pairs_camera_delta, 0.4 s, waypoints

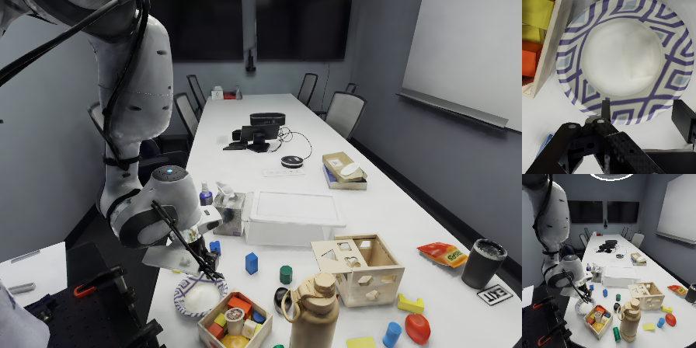R -176 279 717, 3 82 56, -97 -12 23, 61. Camera 664, 0 -89 -46

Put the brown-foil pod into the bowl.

position x=+109 y=+41 z=-99 rotation rx=-6.8 ry=-1.9 rz=+1.0 grip=+5
